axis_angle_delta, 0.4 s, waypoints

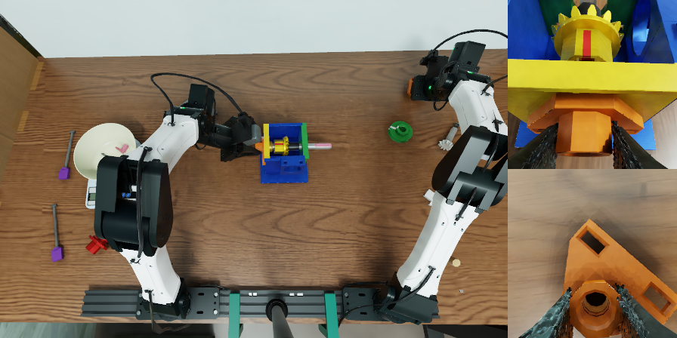R 590 -427 44, 56 -5 -83, -8 -100 0, 27. L 386 58 96, 2 -80 -60, -100 -3 0, 27. Camera 68 33 799, 34 4 -94, 0 -100 -4

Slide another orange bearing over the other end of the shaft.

right position: -4.1 4.0 4.4; rotation: 0.89 0.33 -0.32 19.2; gripper: 0.0
left rotation: -0.01 0.78 0.63 0.1; gripper: 0.0
